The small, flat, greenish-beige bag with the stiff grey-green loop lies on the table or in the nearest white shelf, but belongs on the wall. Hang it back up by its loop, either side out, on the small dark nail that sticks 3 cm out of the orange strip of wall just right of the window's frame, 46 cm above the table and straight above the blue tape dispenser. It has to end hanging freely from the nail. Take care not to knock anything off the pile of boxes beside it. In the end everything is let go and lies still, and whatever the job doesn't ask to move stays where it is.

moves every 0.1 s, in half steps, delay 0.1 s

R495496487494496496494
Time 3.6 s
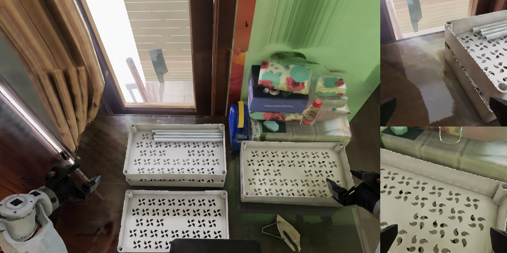C559 R603717330473560576594499534080e578702220 L406715339536558573590498457080e428706234

R489492474488492492494
R469492448481486486500
R451496425478482483500e534448427
R434508411476480484500e526438411
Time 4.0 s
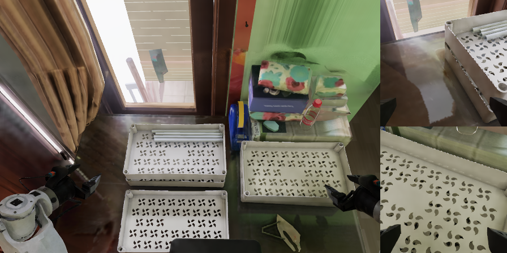C559 R598715323472568568591497541074e581699215 L406715339536558573590498457080e428706234

R422522398471480484500
R418534398472480486500
R418542402475480487500
R428552415476482490500e500438437
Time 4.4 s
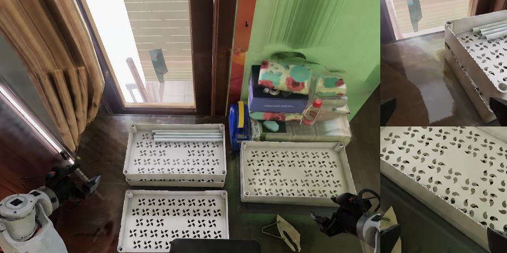C559 R583719305472581551584495554074e583688200 L406715339536558573590498457080e428706234

R440556430477484492500e511440454
R459556444480484493500
R472550460485486495500
R485536476490492496500
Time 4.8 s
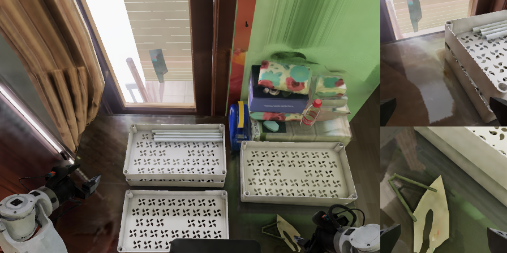C559 R572730292472589537578499563074e583679192 L406715339536558573590498457080e428706234

R493526488492494497500
R498514494
R500504500
hold
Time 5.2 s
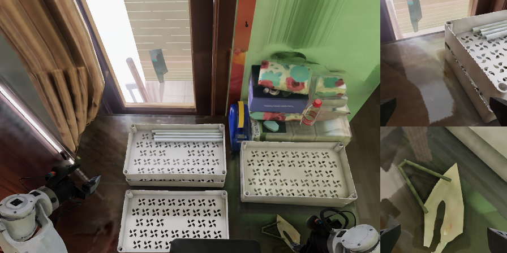C559 R571734290472591531575500566074e585678192 L406715339536558573590498457080e428706234

hold
R499516503
R496532506
R490550513
R484560520501502502500
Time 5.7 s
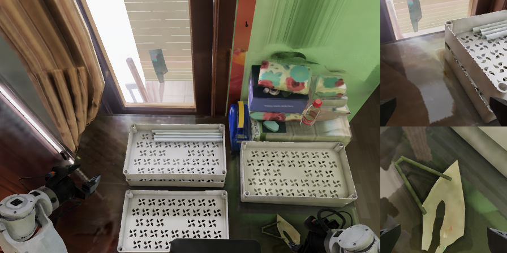C559 R570739291472591531575500566074e585679193 L406715339536558573590498457080e428706234

R483556520
R484546520
R490534517
R493524514e485522511
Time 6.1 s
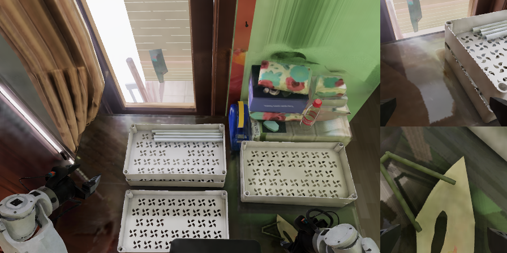C559 R567750294472591531575500566074e584684196 L406715339536558573590498457080e428706234

R495516509e483518507
R494508507
R497504503
hold
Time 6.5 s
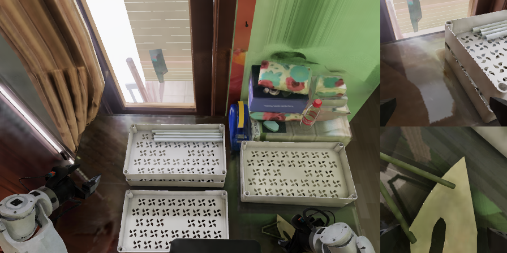C559 R566753296472591532576500566074e582686198 L406715339536558573590498457080e428706234

hold
hold
R498500501500500500460
R498500501500500500460
R500500500500500500460
